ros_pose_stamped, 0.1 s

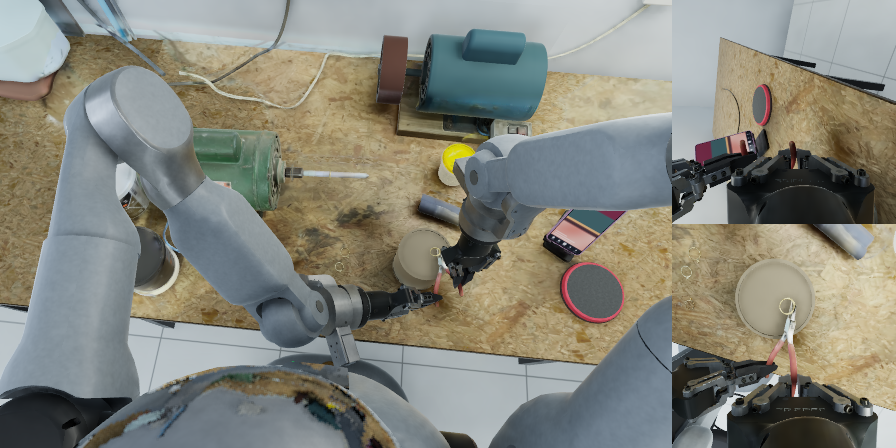R 274 -222 152, -27 -4 -96, 32 -95 -5, 8. L 251 -194 108, 25 -83 -49, -20 45 -87, 9. Camera 78 -23 941, 34 3 -94, 10 -99 0
right_pose: {position: {x: 0.2738, y: -0.2216, z: 0.1520}, orientation: {x: -0.977, y: -0.162, z: 0.136, w: 0.001}}
right_gripper: {position: 0.0082}
left_pose: {position: {x: 0.2508, y: -0.1942, z: 0.1080}, orientation: {x: -0.151, y: 0.851, z: -0.500, w: 0.056}}
left_gripper: {position: 0.0089}

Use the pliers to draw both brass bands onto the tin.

right_pose: {position: {x: 0.2765, y: -0.2225, z: 0.1538}, orientation: {x: -0.975, y: -0.165, z: 0.149, w: 0.003}}
right_gripper: {position: 0.0000}
left_pose: {position: {x: 0.2505, y: -0.1854, z: 0.0930}, orientation: {x: -0.122, y: 0.858, z: -0.493, w: 0.072}}
left_gripper: {position: 0.0000}
